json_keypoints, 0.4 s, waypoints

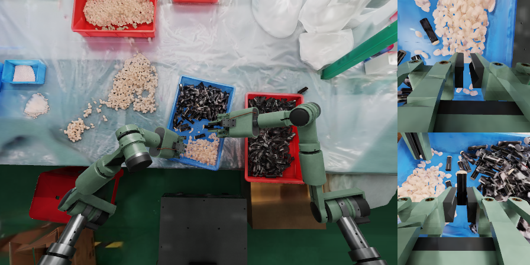R 567 -14 78, 1 68 -74, 100 -3 -1, 14. L 480 105 54, -7 -34 -94, -98 21 0, 9. Camera 451 41 834, 12 0 -99, 2 -100 0
{"right": {"points": [565.9, -95.3, 166.8, 550.4, -13.7, 78.5, 584.0, -14.7, 78.1]}, "left": {"points": [488.4, 145.5, 166.4, 465.8, 108.2, 53.7, 494.0, 102.1, 53.7]}}

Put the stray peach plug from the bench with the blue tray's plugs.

{"right": {"points": [564.8, -92.4, 169.0, 556.4, -11.2, 80.4, 576.4, -11.9, 80.1]}, "left": {"points": [488.1, 143.8, 163.7, 468.4, 105.6, 51.1, 491.1, 100.7, 51.2]}}
